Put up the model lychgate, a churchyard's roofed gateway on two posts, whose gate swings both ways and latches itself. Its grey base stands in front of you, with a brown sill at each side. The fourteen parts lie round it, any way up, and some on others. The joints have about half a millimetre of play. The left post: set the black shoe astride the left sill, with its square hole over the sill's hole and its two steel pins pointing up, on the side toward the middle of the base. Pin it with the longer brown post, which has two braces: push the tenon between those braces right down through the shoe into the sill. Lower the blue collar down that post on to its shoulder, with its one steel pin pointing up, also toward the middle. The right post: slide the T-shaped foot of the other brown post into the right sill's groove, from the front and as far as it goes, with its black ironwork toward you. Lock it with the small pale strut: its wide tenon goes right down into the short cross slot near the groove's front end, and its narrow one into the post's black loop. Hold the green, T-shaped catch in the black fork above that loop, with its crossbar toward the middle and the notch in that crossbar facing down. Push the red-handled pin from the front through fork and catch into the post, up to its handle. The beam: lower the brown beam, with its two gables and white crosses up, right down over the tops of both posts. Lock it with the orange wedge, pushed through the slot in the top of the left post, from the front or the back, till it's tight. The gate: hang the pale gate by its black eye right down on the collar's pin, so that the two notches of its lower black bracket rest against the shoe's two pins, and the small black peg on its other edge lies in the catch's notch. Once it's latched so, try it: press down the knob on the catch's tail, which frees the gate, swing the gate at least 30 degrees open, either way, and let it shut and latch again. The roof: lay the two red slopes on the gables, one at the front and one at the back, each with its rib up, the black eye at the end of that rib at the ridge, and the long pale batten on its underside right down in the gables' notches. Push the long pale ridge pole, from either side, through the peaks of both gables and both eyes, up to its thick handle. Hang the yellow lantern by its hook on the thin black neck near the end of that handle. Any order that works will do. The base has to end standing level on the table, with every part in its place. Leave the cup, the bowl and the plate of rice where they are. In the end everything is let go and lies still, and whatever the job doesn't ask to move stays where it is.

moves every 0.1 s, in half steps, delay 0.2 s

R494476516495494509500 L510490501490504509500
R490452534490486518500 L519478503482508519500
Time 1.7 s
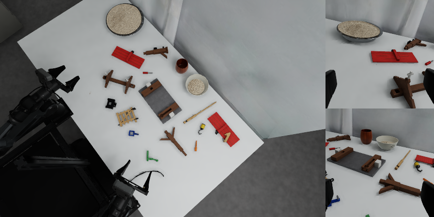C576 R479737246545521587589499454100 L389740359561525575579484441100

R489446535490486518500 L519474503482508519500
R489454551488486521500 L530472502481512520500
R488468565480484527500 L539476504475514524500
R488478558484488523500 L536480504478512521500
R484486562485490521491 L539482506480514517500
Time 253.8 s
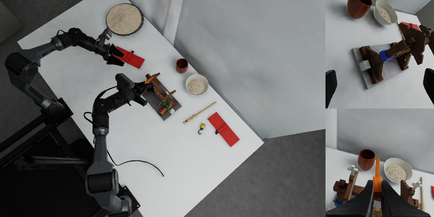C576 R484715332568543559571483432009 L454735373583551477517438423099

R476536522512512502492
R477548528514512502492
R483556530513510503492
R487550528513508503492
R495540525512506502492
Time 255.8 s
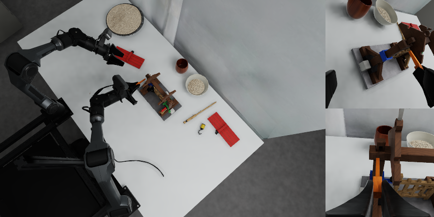C576 R473743343570543557564497423009 L454735373583551477517438423099

R507488504
R506490502
R504494501
R500496500
R500496500
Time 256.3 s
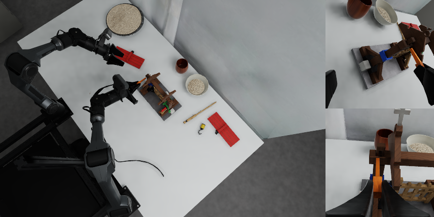C576 R474742344571541557564498423009 L454735373583551477517438423099

hold
R504498501
R506498502
R510498503502500501491
R513498503
R509500502
R504500501
hold
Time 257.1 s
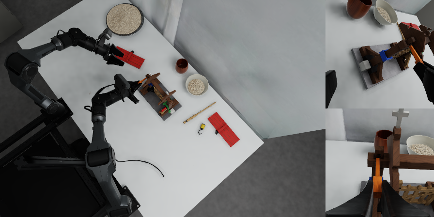C576 R475742344571541558564498423009 L454735373583551477517438423099

hold
R500498500
hold
R503498500
R504498501
R504500501
R506500502
R506500505
R506500505
R506502505
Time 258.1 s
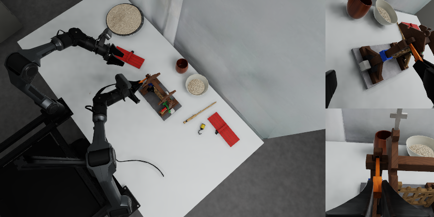C576 R476742345570541558564499423009 L454735373583551477517438423099

R508504506
R506504505
R506504502
hold
hold
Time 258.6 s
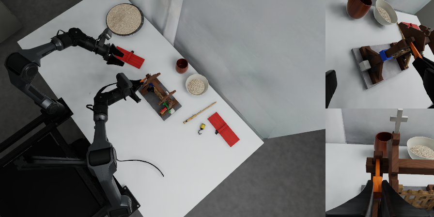C576 R477741346570541558564500423009 L454735373583551477517438423099

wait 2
R506502502
R511502506
R514502509
R515502510
R515500510
